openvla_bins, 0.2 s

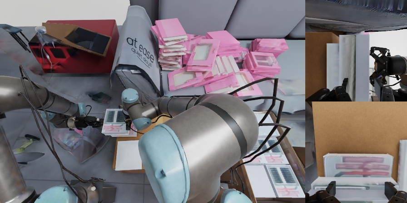R -153 134 867, -16 53 83, 0 85 -53, 87. L -322 136 873, 100 -1 0, -1 -54 -84, 51. Camera 778, -1 -53 -85

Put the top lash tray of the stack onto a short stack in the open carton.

123 128 128 128 128 128 254 128 127 127 128 128 128 153
